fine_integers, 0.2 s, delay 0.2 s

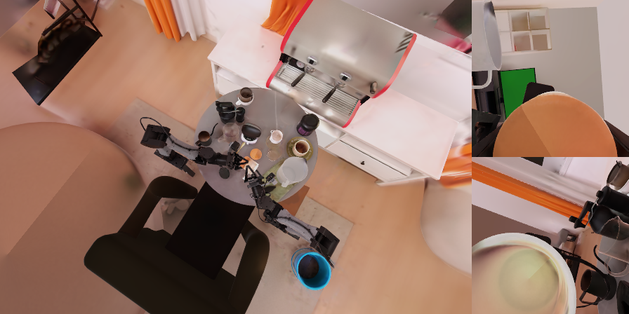R 132 -81 269, 68 73 5, 30 -22 -93, 95. L 141 -48 282, 34 -92 18, -6 17 98, 60. Camera -78 -115 1263, 22 13 -97, 51 -86 0
13191,-8074,26926,-15602,3006,-8952,9466,14073,-4761,28248,13781,2489,2946,6001

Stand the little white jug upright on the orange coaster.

13553,-7432,28431,-15304,3044,-8819,9560,14091,-4687,28408,13743,2504,2962,5443
